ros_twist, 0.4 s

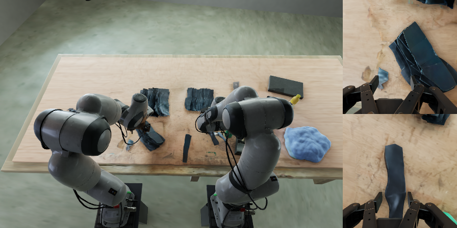R 424 -250 11, 0 0 -100, 35 -94 -1, 57. L 369 224 82, -6 17 -98, 3 -98 -17, 72. Camera -174 -15 1178, 53 2 -85, 2 -100 -1

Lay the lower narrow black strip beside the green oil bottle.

right_twist: {linear: {x: -0.002, y: -0.001, z: 0.017}, angular: {x: -0.01, y: 0.01, z: 0.00}}
right_gripper: {position: 0.003}
left_twist: {linear: {x: 0.029, y: -0.056, z: -0.003}, angular: {x: 0.10, y: 0.00, z: 0.42}}
left_gripper: {position: 0.072}
